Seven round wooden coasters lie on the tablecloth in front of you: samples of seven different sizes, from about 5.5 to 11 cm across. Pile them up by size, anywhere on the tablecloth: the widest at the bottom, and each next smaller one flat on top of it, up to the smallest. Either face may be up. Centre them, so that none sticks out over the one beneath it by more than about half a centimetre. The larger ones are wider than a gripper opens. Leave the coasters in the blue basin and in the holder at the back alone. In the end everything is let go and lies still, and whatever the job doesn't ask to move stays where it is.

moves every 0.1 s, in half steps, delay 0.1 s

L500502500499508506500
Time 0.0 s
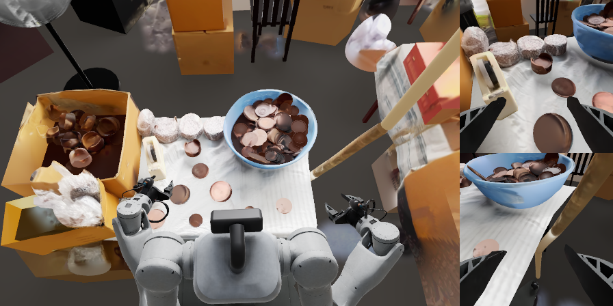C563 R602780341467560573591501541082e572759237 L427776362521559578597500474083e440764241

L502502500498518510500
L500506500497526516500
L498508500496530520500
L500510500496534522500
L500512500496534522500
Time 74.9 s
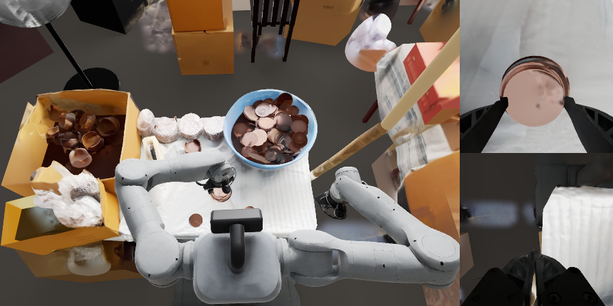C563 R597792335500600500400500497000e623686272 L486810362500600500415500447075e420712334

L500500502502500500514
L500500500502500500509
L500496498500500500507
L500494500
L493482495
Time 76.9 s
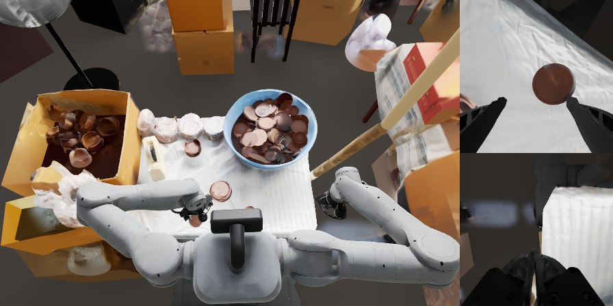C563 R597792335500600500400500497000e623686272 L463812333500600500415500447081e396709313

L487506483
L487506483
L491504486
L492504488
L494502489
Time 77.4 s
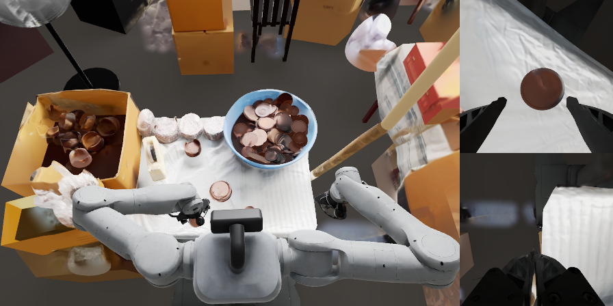C563 R597792335500600500400500497000e623686272 L460813330500600501415500447081e393709309

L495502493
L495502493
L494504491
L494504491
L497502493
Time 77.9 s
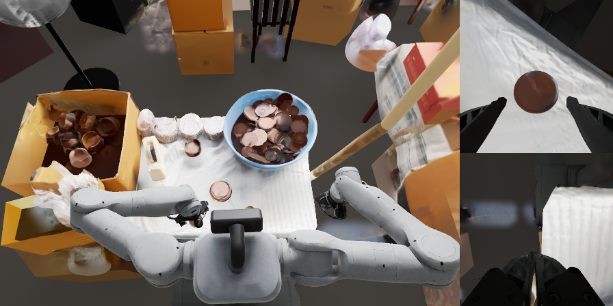C563 R597792335500600500400500497000e623686272 L458814328500600501415500447081e392709308

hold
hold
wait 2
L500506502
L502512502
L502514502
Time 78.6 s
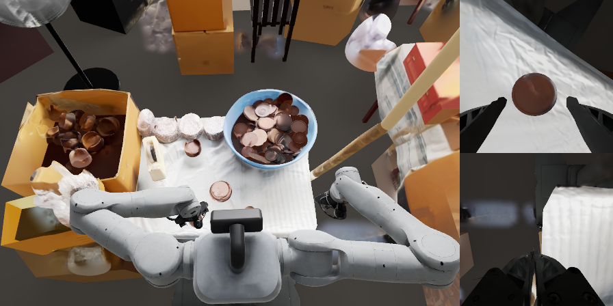C563 R597792335500600500400500497000e623686272 L458814328500600501415500447081e392710307

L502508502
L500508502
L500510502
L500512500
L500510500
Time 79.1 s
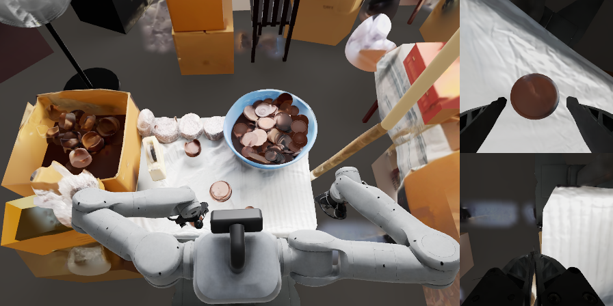C563 R597792335500600500400500497000e623686272 L458817328500600501415500447081e393711308

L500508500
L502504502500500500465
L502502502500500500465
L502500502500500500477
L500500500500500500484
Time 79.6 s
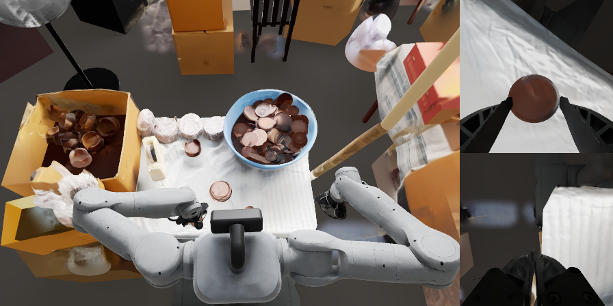C563 R597792335500600500400500497000e623686272 L458818328500600500415500447063e393711309

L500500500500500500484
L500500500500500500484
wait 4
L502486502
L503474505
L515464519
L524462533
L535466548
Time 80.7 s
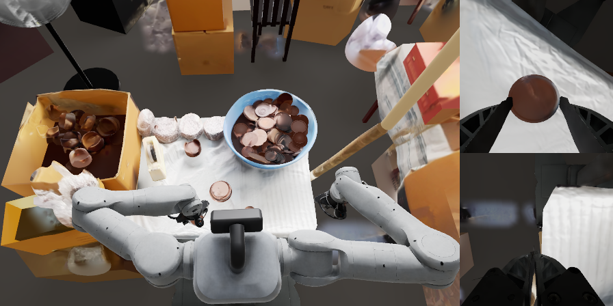C563 R597792335500600500400500497000e623686272 L460813330500600500416500446063e394710310

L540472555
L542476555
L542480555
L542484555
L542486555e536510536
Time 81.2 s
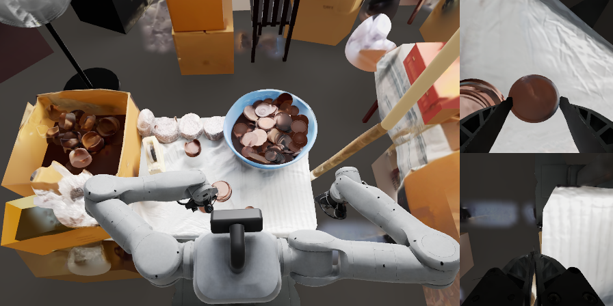C563 R597792335500600500400500497000e623686272 L470807342500600500416500446063e401709320

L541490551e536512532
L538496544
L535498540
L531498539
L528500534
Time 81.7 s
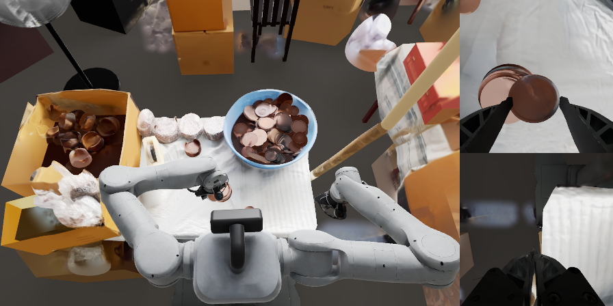C563 R597792335500600500400500497000e623686272 L479805354500600501415500447063e410711328

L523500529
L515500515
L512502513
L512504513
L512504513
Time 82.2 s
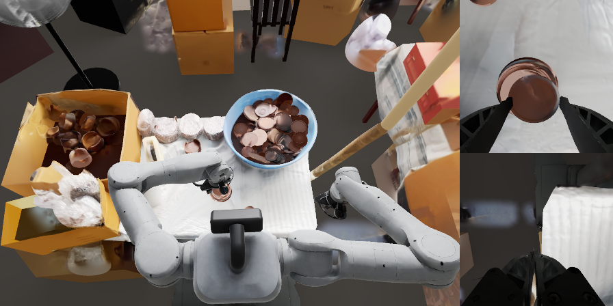C563 R597792335500600500400500497000e623686272 L484806360500600501415500447063e415711331

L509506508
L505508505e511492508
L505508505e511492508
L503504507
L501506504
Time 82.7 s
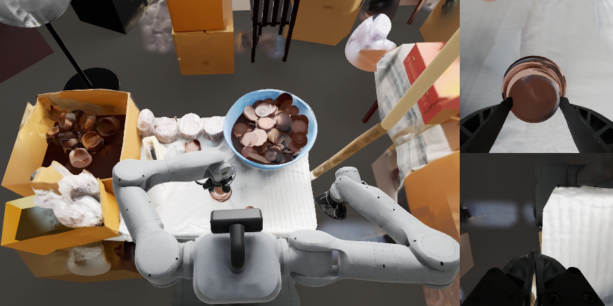C563 R597792335500600500400500497000e623686272 L485807362500600500415500447063e418711333

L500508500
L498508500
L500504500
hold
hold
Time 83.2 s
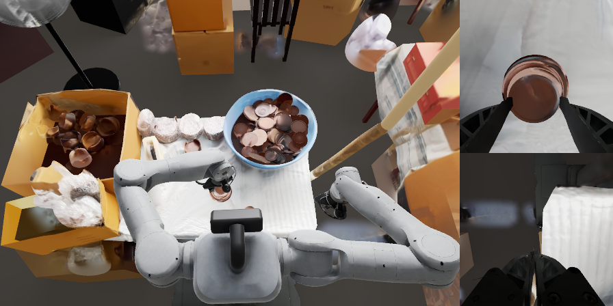C563 R597792335500600500400500497000e623686272 L486808363500600500415500447063e419712333

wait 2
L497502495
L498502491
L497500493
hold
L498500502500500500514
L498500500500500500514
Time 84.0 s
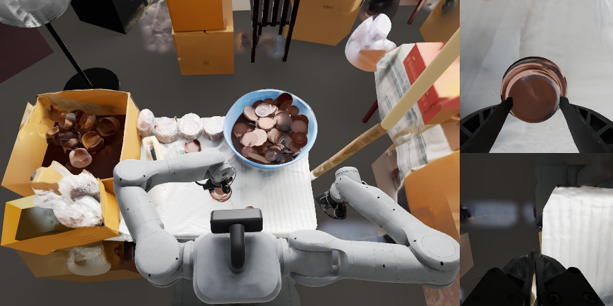C563 R597792335500600500400500497000e623686272 L485809362500600500415500447064e419712333

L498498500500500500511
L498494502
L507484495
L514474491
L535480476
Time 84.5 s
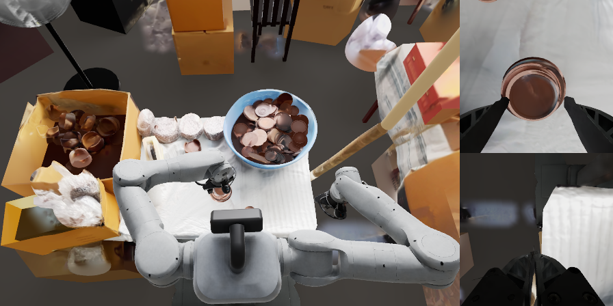C563 R597792335500600500400500497000e623686272 L486807361500600500415500447075e419711334

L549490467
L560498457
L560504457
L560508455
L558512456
